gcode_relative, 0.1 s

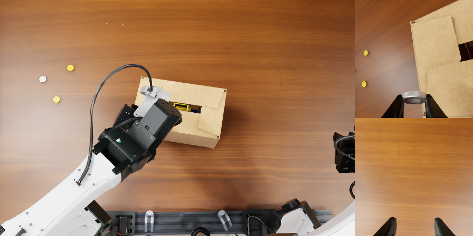R 199 -374 191, 77 2 -64, 1 -100 -1, 35. L 271 133 188, 67 16 -72, -30 -83 -46, 21. Camera 29 37 896, 30 -1 -95, -1 -100 0

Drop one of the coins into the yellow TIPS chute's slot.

T1 G91 G1 X0.0 Y0.0 Z0.0 A0.0 B0.0 C0.0 S35.7
T2 G91 G1 X-2.3 Y-20.9 Z2.4 A-5.7 B-3.7 C0.0 S16.2
